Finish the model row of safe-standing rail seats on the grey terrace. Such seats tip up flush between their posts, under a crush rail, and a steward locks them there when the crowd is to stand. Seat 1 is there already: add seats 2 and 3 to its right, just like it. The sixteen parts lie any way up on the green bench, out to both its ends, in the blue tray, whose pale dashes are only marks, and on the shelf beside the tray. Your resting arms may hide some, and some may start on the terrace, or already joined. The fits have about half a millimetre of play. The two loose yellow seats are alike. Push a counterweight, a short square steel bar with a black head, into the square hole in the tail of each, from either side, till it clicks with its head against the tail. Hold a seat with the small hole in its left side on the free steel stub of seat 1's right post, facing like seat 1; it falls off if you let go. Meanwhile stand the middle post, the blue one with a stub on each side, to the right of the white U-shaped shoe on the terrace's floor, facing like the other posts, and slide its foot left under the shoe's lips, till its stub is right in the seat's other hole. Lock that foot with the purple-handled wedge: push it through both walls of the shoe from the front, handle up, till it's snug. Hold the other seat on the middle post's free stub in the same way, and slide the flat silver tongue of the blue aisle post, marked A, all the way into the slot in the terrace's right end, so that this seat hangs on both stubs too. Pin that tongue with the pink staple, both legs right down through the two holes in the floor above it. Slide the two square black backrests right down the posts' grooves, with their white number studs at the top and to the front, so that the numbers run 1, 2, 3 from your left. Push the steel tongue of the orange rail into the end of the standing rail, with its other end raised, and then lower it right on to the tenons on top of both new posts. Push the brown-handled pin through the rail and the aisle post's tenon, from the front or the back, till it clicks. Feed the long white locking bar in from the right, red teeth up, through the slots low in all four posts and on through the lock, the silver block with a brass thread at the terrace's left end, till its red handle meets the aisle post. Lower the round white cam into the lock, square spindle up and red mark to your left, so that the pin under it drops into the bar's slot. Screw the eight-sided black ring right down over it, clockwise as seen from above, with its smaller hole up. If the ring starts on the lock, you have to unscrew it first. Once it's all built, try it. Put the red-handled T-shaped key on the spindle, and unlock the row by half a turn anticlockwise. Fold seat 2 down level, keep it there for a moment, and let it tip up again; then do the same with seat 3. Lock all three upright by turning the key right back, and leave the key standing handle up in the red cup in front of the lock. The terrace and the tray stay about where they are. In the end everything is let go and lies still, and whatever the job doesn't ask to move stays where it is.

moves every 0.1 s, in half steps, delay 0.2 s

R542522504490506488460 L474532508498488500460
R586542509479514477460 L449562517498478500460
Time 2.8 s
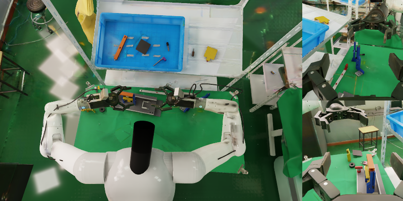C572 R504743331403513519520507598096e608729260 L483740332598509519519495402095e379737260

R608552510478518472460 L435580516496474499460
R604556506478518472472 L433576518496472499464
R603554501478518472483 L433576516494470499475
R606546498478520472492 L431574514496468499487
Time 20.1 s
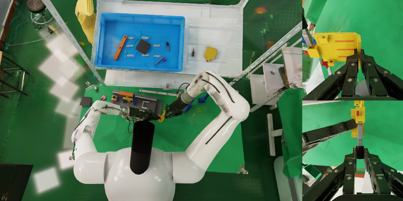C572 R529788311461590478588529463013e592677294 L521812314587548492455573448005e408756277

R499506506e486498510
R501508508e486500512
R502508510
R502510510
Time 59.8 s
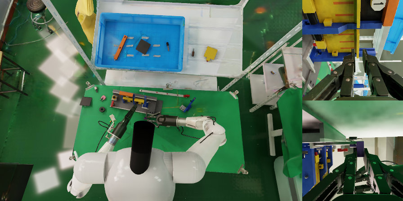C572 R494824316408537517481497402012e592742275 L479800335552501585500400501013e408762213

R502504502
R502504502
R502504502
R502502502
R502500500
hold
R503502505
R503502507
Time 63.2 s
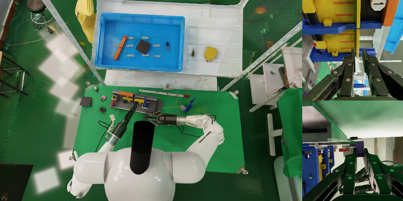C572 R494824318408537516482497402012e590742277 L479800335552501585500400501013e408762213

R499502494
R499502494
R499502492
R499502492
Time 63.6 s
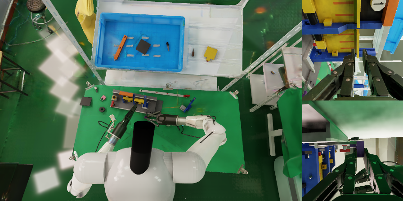C572 R494824318409538517480497402012e592741276 L479800335552501585500400501013e408762213

R499502494
R501502494
R501502494
R501502496
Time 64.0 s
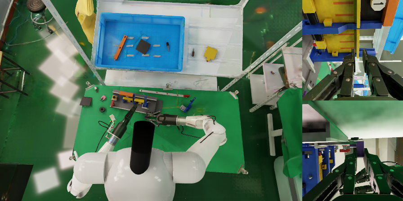C572 R494824318409538517480497402012e592741276 L479800335552501585500400501013e408762213

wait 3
R500502498
hold
R500502500
R501502504
R502502510
R502502512
R502502514502500498490
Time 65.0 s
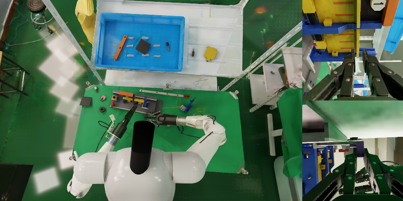C572 R494824318409537516481496402012e591741276 L479800335552501585500400501013e408762213

R503502521
R504502527
R506502529
R500500500500500500490
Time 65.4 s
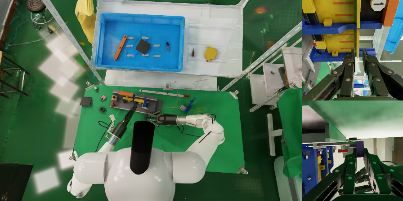C572 R494824318408537515483496402012e589742277 L479800335552501585500400501013e408762213

R500500500
hold
hold
hold
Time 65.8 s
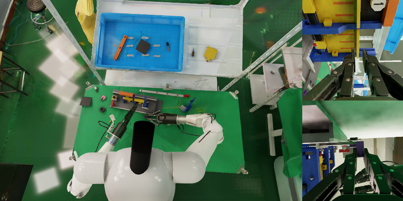C572 R494824319408537515483496402012e589742278 L479800335552501585500400501013e408762213

hold
R500502500
R501502496
R499502496
R499502494500502498490
R499502494e522486491
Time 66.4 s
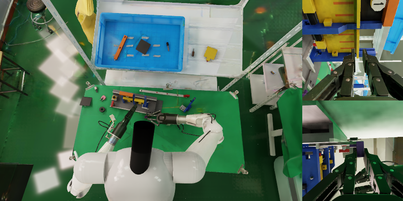C572 R494824319408537515482496402012e589742278 L479800335552501585500400501013e408762213

R501502494
R501502496
hold
hold
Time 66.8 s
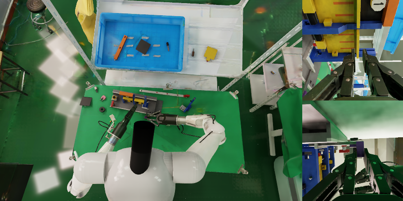C572 R494824318409538516481496402012e591741277 L479800335552501585500400501013e408762213

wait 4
R502502498
hold
R502502500
R503502507
R504502513
R504502517
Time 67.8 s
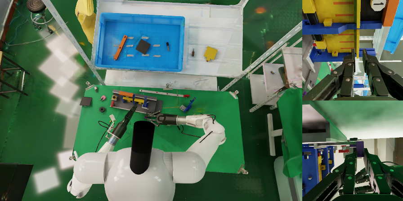C572 R494824318409538515482496402012e590741277 L479800335552501585500400501013e408762213

R505502523e495500507
R504502525
R506502529e495498507
R506502529e493500509
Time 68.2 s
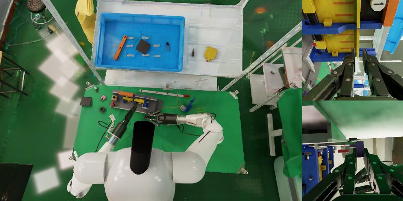C572 R494824319408538514483495402012e588743278 L479800335552501585500400501013e408762213

R506502529e495498507
R506502529e495500507
R507502531e491500509
R500500500500500500490
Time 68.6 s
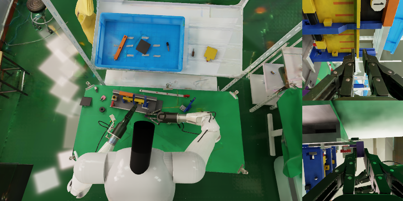C572 R495824321408538513484495401012e585744280 L479800335552501585500400501013e408762213

R500500500
hold
hold
hold
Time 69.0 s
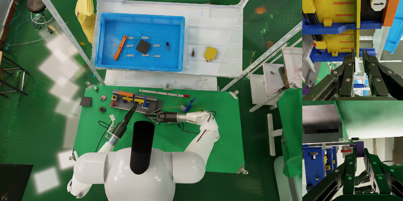C572 R495824321408538514483495401012e584745280 L479800335552501585500400501013e408762213

hold
R502502500
R503502496
R499502494501502494490
R497504493501502490490
R501504494501500492490e533472495
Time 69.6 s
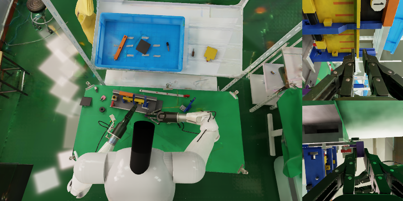C572 R494824321409539515482496402012e586743280 L479800335552501585500400501013e408762213

R501502494
R501502494
R501502494
R501502494
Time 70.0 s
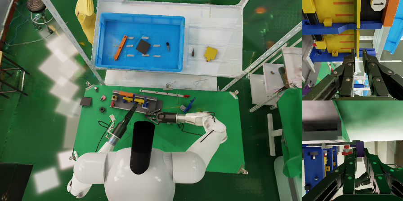C572 R494824321410541515482497402012e592738279 L479800335552501585500400501013e408762213

R501502494
R501502494
R501502494
R501502496
R501502496
R501502496
hold
R502502498
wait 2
R503502507502500500490
R502502510
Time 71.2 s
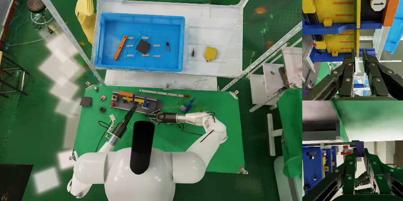C572 R494824321410541515482497402012e591739279 L479800335552501585500400501013e408762213

R504502517
R505502521
R505502523
R506502527
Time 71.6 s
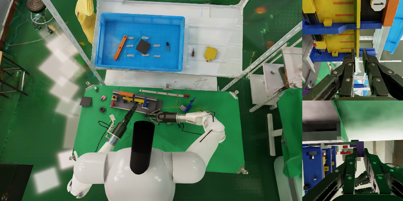C572 R495824321410540514483497401012e590740280 L479800335552501585500400501013e408762213

R506502529
R506502525
R506502525
R506502527
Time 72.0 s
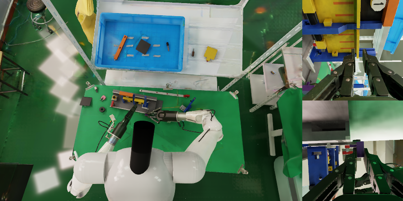C572 R495824323410541514483497401012e587741281 L479800335552501585500400501013e408762213

R504502525
R504502525
R506502527
R506500527
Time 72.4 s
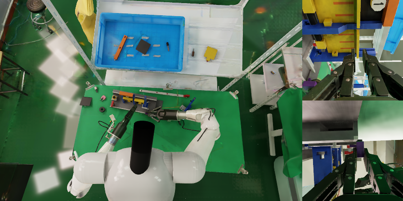C572 R495824326410541514484497401012e584743283 L479800335552501585500400501013e408762213

R500500500500500500490
hold
R501500504
R501500504
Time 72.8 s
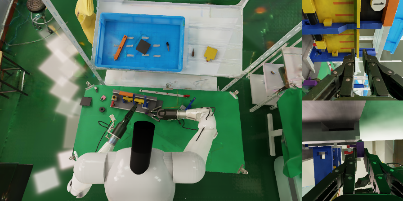C572 R495824326409540513484496401012e581744283 L479800335552501585500400501013e408762213

hold
R501498504500500500514
R501498504500500500508
R501498504500500500506
R501498506
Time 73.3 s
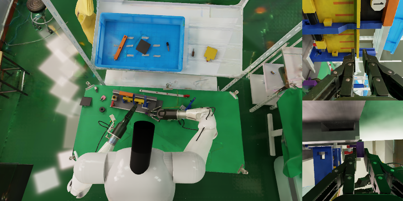C572 R495824326409540513484496401017e582743283 L479800335552501585500400501013e408762213

R501498504501502494500
R501498504501504490500
R510498501502504488500
R513498506502504486500
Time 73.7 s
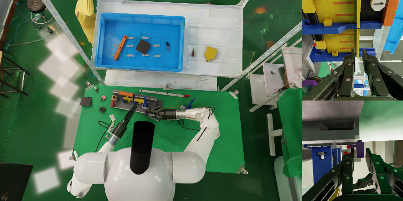C572 R494824325411543513484496401020e587739283 L479800335552501585500400501013e408762213

R511498508502504486500
R509496507502504486500
R507496505502504486500
R507496505502506488500
